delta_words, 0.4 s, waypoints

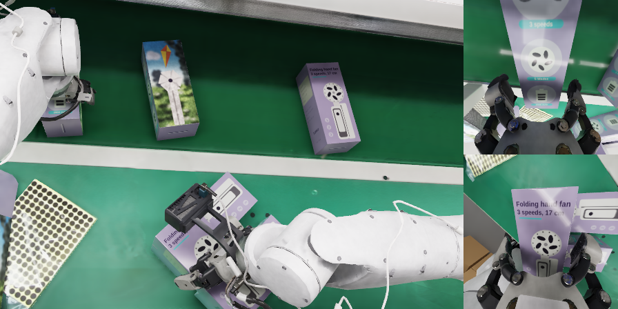R 127 736 103, -36 93 12, 68 17 72, 120. L -138 802 388, -3 98 18, 99 0 16, 106. Camera 849, 22 91 35, 97 -23 0

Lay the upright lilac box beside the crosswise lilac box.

R right 0 tipaway 0 close 1 L down 1 near 1 tipaway 0 close 40
